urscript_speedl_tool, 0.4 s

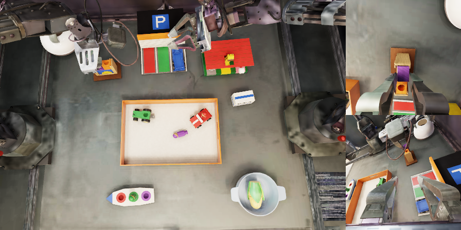R -13 560 345, -92 36 -13, 1 36 93, 40. L -252 648 321, 2 100 0, -15 0 99, 19. Camera 725, -2 98 22, 100 2 0

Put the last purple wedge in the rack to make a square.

speedl(in_tool([0.000, 0.000, 0.000, 0.00, 0.00, 0.00]), a=5) # right
rq_move(93) # right
speedl(in_tool([0.000, 0.000, -0.001, 0.00, 0.00, 0.00]), a=5) # left
rq_move(229) # left
